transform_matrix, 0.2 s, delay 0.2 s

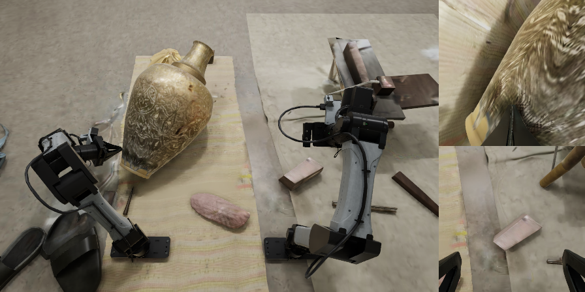R 271 -312 309, 47 -1 -88, -2 -100 0, 98. L 342 386 106, 46 -68 -57, 32 -47 82, 0. Camera -139 -10 950, 51 1 -86, 1 -100 0
right matrix: 0.880 -0.019 0.474 0.271 -0.018 -1.000 -0.006 -0.312 0.474 -0.003 -0.880 0.309; gripper: 0.098
left matrix: 0.825 0.322 0.464 0.342 0.565 -0.471 -0.677 0.386 0.001 0.821 -0.571 0.106; gripper: 0.000

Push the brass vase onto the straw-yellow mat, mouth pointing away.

left matrix: 0.817 0.338 0.468 0.341 0.577 -0.479 -0.661 0.399 0.001 0.810 -0.586 0.084
